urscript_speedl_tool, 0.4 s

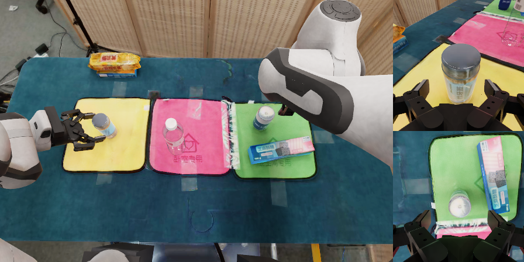R 249 658 359, 0 100 0, -7 0 -100, 85. L -334 780 322, 71 57 41, 49 0 -87, 85. Camera 849, 0 93 36, 100 0 0

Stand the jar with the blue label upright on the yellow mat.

speedl(in_tool([0.000, 0.000, 0.000, 0.00, 0.00, 0.00]), a=5) # right
rq_move(0) # right
speedl(in_tool([0.096, -0.003, -0.137, -0.01, 0.00, 0.01]), a=5) # left
rq_move(1) # left
